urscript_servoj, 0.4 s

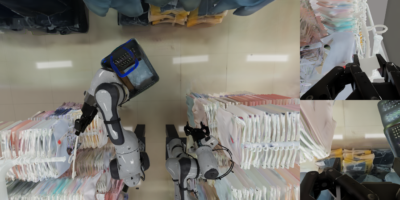R joints -5 -62 -6 -161 0 126 -11, 350 -252 995, 47 2 -88, -1 100 2, 87. L joints -39 24 50 -77 63 39 -7, 370 383 1247, -88 47 -6, -2 9 100, 33. Camera 624 6 1901, -14 4 -99, 0 -100 -4
servoj([-0.0909, -1.0861, -0.1057, -2.8079, -0.0046, 2.2060, -0.1999]) # right
rq_move(2) # right
servoj([-0.6787, 0.4114, 0.8727, -1.3402, 1.0954, 0.6729, -0.1236]) # left
rq_move(159) # left

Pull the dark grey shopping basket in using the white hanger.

rq_move(0) # right
servoj([-0.6590, 0.4286, 0.8770, -1.3275, 1.1057, 0.6789, -0.1044]) # left
rq_move(255) # left
